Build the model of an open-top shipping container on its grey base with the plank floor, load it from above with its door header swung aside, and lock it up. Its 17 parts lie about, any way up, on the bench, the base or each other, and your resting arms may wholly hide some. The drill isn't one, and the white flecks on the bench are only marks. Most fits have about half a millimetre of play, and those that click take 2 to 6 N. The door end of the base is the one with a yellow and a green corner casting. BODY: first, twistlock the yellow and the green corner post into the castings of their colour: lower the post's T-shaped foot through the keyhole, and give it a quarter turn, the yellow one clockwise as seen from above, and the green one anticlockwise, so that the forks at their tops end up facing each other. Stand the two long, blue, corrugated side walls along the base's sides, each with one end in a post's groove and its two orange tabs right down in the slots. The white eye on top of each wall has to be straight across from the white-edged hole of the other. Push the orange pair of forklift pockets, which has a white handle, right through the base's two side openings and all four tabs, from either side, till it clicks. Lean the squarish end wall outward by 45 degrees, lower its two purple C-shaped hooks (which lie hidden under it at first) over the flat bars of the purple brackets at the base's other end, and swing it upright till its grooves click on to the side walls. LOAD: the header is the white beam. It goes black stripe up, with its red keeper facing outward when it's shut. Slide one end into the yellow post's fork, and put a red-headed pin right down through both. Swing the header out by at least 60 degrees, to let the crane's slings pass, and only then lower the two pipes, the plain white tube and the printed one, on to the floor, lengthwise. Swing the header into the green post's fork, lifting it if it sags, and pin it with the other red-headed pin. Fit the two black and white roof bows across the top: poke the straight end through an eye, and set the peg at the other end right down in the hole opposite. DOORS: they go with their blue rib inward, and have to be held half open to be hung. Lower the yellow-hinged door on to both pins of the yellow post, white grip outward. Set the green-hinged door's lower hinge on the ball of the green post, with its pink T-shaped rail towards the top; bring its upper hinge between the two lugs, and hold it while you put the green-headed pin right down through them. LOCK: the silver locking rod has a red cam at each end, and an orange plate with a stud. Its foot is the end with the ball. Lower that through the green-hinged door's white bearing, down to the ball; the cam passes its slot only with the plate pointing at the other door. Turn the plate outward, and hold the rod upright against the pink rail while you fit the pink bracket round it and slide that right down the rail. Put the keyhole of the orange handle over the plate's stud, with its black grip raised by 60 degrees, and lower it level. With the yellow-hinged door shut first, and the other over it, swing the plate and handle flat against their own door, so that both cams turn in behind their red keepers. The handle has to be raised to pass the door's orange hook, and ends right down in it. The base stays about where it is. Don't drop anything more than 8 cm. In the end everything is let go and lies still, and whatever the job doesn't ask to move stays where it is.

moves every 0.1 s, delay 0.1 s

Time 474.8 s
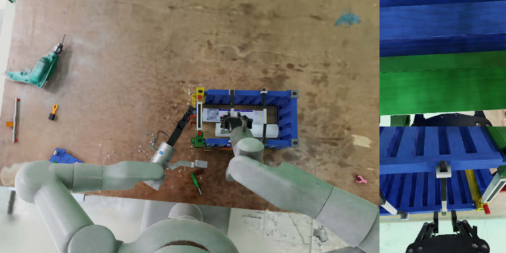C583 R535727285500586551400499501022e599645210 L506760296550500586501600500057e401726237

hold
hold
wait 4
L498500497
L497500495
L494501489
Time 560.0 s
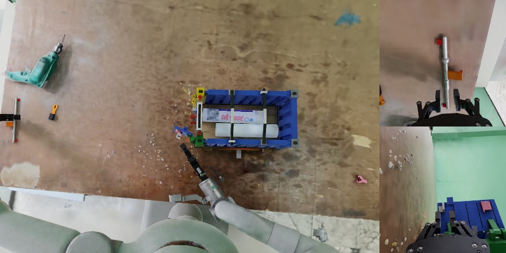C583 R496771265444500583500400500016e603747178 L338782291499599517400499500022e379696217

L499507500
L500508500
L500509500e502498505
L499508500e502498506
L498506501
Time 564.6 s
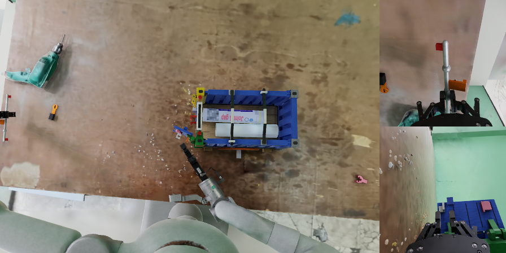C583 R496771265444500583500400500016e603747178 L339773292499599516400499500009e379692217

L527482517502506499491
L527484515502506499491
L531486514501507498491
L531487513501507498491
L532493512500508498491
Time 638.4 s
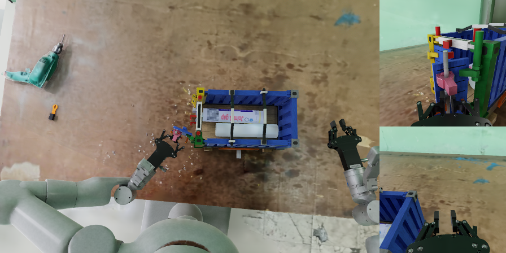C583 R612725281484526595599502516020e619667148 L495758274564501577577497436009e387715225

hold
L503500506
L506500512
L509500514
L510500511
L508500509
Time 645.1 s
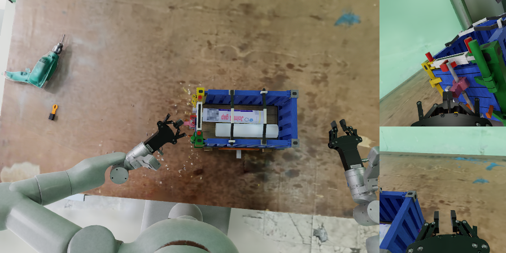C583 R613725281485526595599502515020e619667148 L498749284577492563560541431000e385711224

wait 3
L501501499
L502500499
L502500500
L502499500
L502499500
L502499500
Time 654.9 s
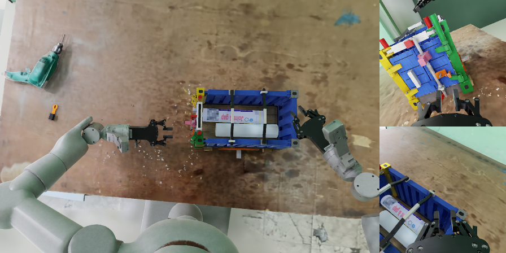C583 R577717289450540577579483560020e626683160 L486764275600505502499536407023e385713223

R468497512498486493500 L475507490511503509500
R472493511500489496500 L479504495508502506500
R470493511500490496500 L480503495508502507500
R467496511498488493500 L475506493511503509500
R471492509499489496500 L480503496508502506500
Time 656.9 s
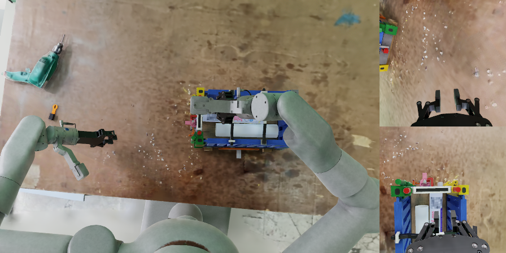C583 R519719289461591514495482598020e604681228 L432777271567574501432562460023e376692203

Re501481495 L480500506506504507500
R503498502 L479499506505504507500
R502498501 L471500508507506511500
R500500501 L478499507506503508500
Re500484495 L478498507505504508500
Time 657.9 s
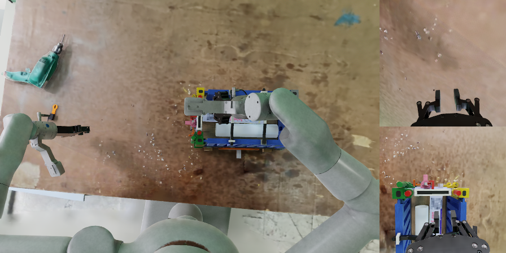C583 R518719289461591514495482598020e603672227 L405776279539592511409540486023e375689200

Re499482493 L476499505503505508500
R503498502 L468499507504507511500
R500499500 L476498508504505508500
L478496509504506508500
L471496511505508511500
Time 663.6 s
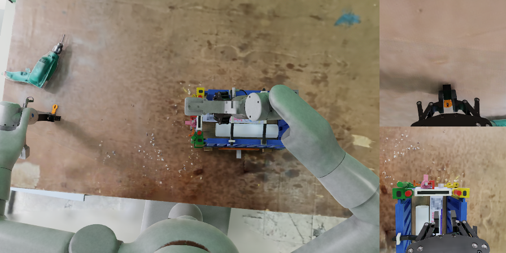C583 R519719289461591514495483598020e601661223 L373787293504598517403500523013e377697209

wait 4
L500497500
L500492500
L500483501
L500477502
L501474504
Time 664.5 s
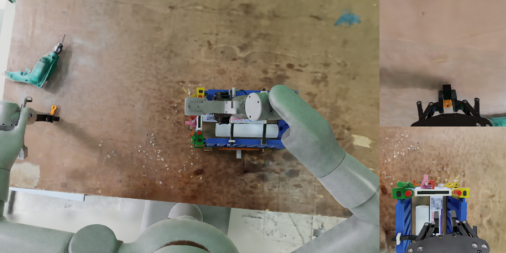C583 R519719289461591514495483598020e601661223 L372782292504599516403500523013e377696208

L501474504
L501483504
L500492503
L501498502
L500498502
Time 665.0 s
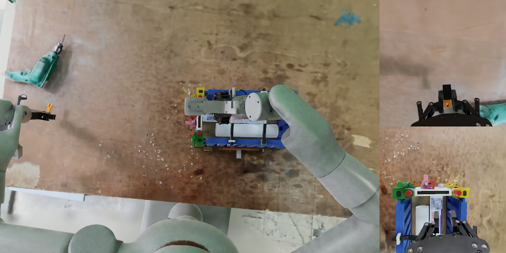C583 R519719289461591514495483598020e601661223 L372776293504599516403500523013e376695207

L500498502
L501498502
L501498501
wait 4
L515499498500499493490
L530498495500498486490
L524499494500499489490
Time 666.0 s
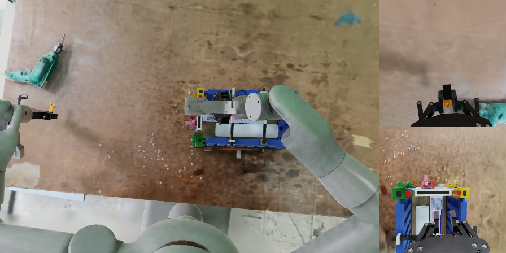C583 R519719289461591514495483598020e601661223 L379775293514597518403510522013e376694206

L523499493499499490490
L531499492499498487490
L526500493499498490490
L524501491498498490490
L532500491497498487490
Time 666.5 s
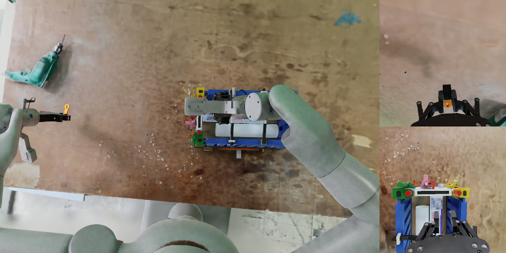C583 R519719289461591514495483598020e601661223 L393773290533593518406529518013e376692204

L527501491497498489490
L527502491497498490490
L531502489496497488490
L527502490496498489490
L526503489495498490490
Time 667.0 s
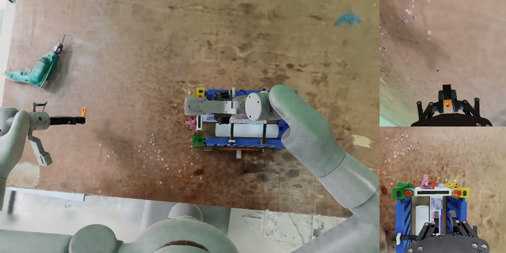C583 R519719289461591514495483598020e601661223 L408772287551585516414549513013e376692203

L533503489495497488490
L529504489495497490490
L528505488494497490490
L532504487493497488490
L528505488494498490490
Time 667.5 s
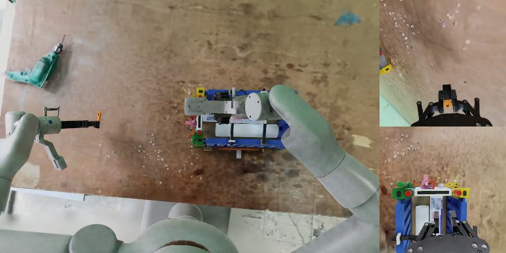C583 R519719289461591514495483598020e601661223 L424772283567573513426567503013e376692204

L528505488494497491490
L532505487492496489490
L527506487493498491490
L527506487492497491490
L532504487491496489490
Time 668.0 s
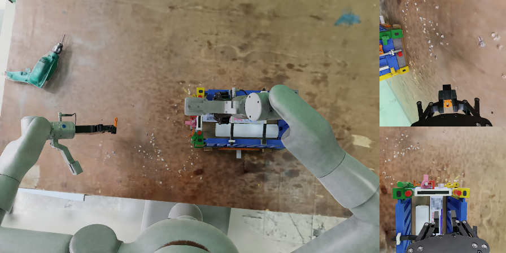C583 R519719289461591514495483598020e601661223 L438773278578562510439579490013e376695205

L527505487492497492490
L527504488492497492490
L532503487490496490490
L527504488492497492490
L526503488492496492490
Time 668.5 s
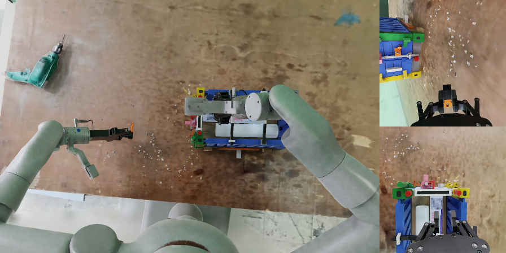C583 R519719289461591514495483598020e601661223 L453773274587549508454585475013e376698207

L531501488489495490490
L526503488491497493490e501513500
L526501490491496493490e502513500
L531498491488494490490
L524500491491497493490
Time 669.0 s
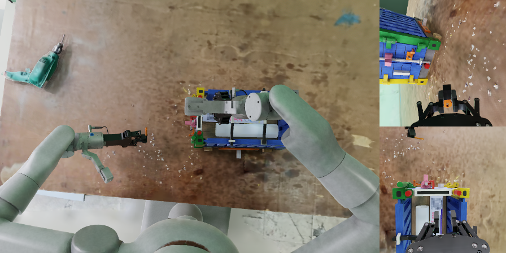C583 R519719289461591514495483598020e601661223 L467772270593536510471586457013e377702207

L524498493491496494490
L531494494488494492490
L523497492491497494490
L522496495491496494490
L528492498487493492490
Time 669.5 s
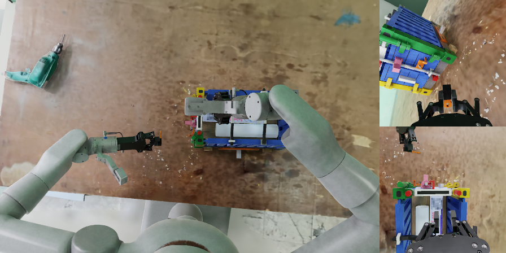C583 R519719289461591514495483598020e601661223 L478769269595528513484580442013e378707209

L534487497485494491490
L532486499485494492490
L531482503485493492490
L530480503485494492490
L527477504484495493490
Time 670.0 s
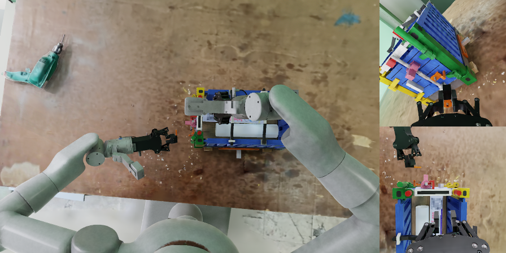C583 R519719289461591514495483598020e601661223 L494761271597517520505562422013e380711211

L526475505484495493490
L516484503491497496490e503508500
L506494499e501506498
hold
L500502499
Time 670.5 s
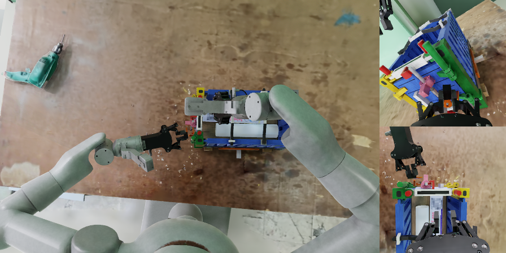C583 R519719289461591514495483598020e601661223 L501754272596515522512550414013e381714212

L500501499
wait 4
L503500502500502500490
L505500503499504500490
L504498504
L502498503
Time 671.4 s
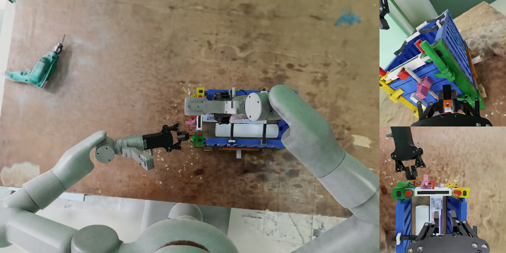C583 R519719289461591514495483598020e601661223 L502755273597515518509549413013e382716213

hold
L501500501
L501500501
L502500502
L503500501
L503500500
L503500500
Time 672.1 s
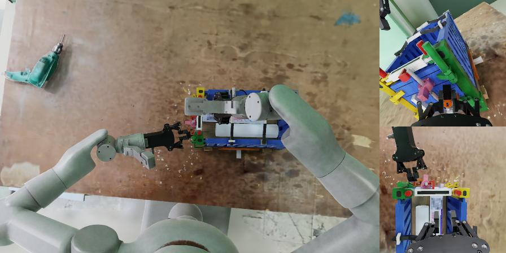C583 R519719289461591514495483598020e601661223 L503755273597515518509549413013e383717214

L503499500
L503499500
L503500500
L503500500
L503500500
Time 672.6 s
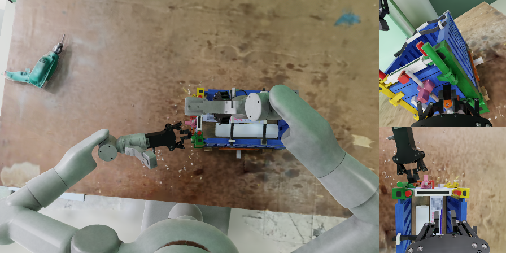C583 R519719289461591514495483598020e601661223 L504755273597515518509549413013e383717214

L503500500
L503500500
L502500500
L502500499
hold
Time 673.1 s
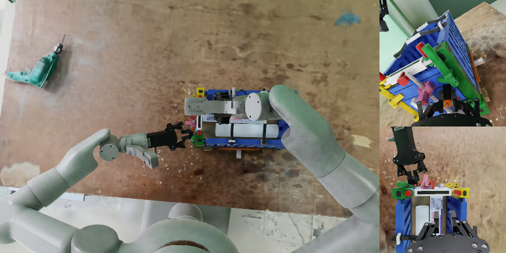C583 R519719289461591514495483598020e601661223 L505755273597515518509549413013e384718215

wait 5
L499501498505503501490
L499502497509505501490
L499502498511503500490
L499502498511501500490
L499503497510502500490
L499503497510503500490
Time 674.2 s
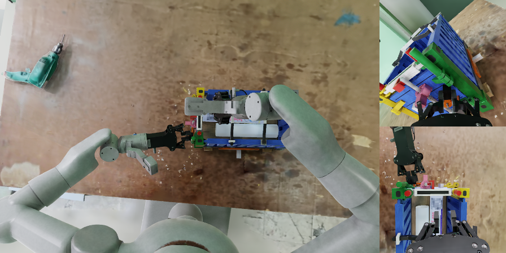C583 R519719289461591514495483598020e601661223 L505756272598513515503565424013e384719215

L499502498511503500490
L499502498511502500490
L499502498510502500490
L499503498510503500490
L499503499511503499490
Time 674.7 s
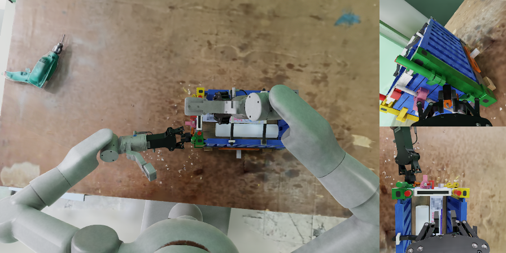C583 R519719289461591514495483598020e601661223 L504757271599511513499579439013e385721214

L499503499511503499490
L499503499510502499490
L499503498510501499490
L500503498511500499490
L500503498511499499490
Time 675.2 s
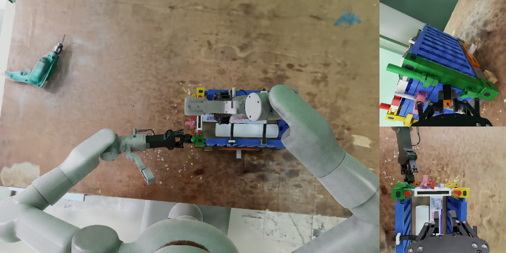C583 R519719289461591514495483598020e601661223 L504759270599508511498590456013e386723214

L500503499510499499490e502509492
L500503499510500500490e502509492
L500503499510500499490
L500503499510500499490
L500503499510500499490
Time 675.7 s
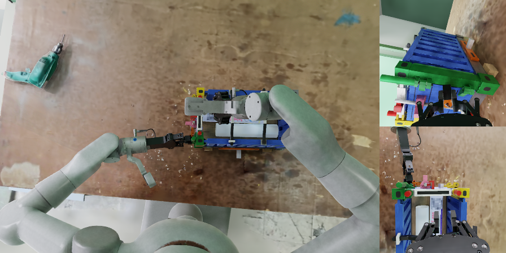C583 R519719289461591514495483598020e601661223 L504760269599505513499597475013e386726211

L500503499511500499490
L500503500511499499490
L500503500510499499490
L500503500510500499490
L499503500511500499490
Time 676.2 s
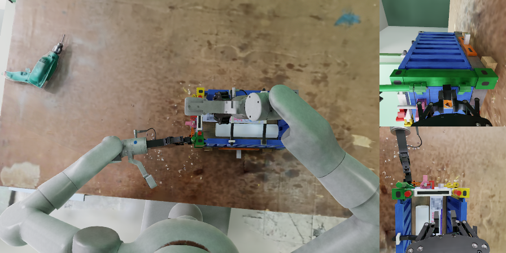C583 R519719289461591514495483598020e601661223 L504762269599501514499600495013e387728210

L500501500506500499490
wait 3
L499500500
hold
L499500500500500500514
L499500500500500500506
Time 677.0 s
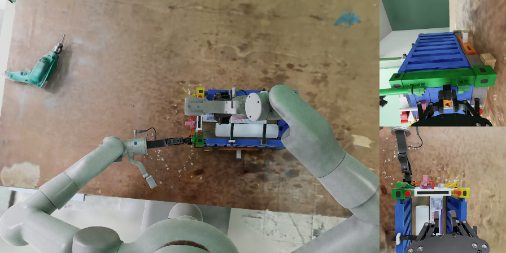C583 R519719289461591514495483598020e601661223 L504762269599500513500600500014e388729210

hold
hold
hold
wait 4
L497500500
L494500500
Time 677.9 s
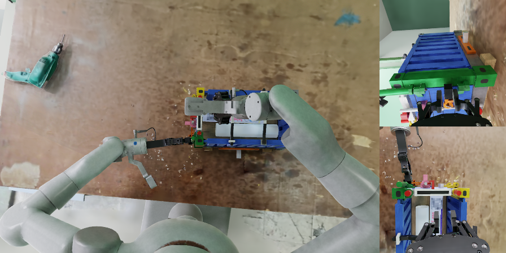C583 R519719289461591514495483598020e601661223 L504762269599500513500600500019e387728210

L487500499
L482501498
L476502497
L473502496
L474499497
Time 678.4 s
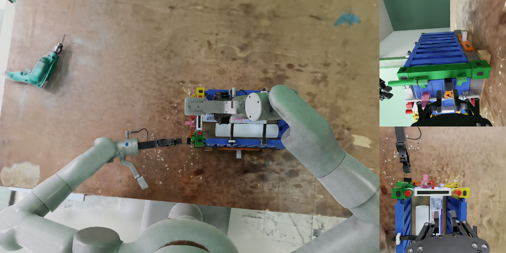C583 R519719289461591514495483598020e601661223 L494762268599499513501600501019e384723208

L478496498
L483494498
L483488497
L480482497
L487488498
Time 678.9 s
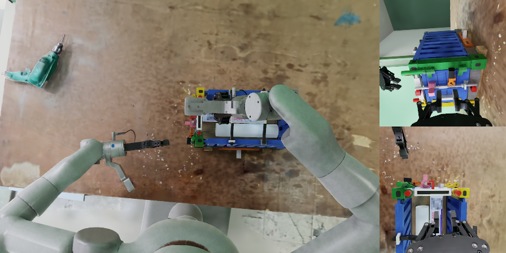C583 R519719289461591514495483598020e601661223 L484757266599500514500600501019e380715206

L496497499
hold
hold
hold
hold
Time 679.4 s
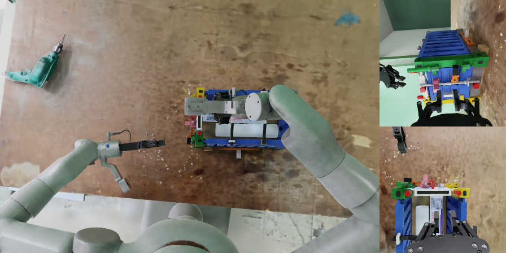C583 R519719289461591514495483598020e601661223 L483756266599500513500600501019e379712205

hold
hold
hold
hold
hold
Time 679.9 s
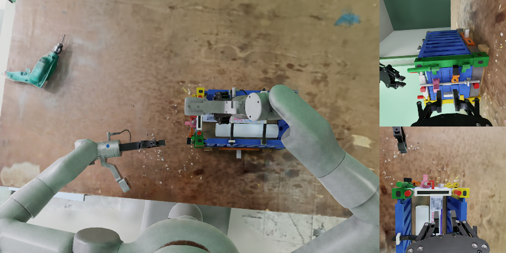C583 R519719289461591514495483598020e601661223 L483756266599500514500600501019e379712205

hold
hold
hold
hold
hold
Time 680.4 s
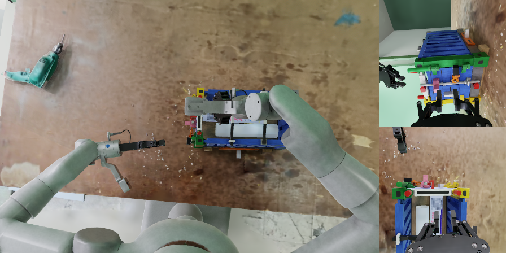C583 R519719289461591514495483598020e601661223 L483756266599500514500600501019e379712205

done
